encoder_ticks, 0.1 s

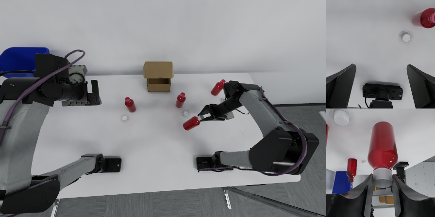R joints -6 87 66 -78 -25 75, 225 -230 155, -9 43 -90, -99 -14 3, 30. L joints 0 72 83 -70 -4 -2, 262 318 264, 52 7 -85, 6 -100 -4, 86. Camera -1 1 728, 44 -3 -90, -1 -100 3
1982,3036,2801,1166,1767,2899,30,2045,2867,2997,1249,2005,2028,86

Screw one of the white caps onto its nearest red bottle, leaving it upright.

1911,3018,2837,1117,1858,2761,20,2042,2857,3008,1256,2044,2047,87
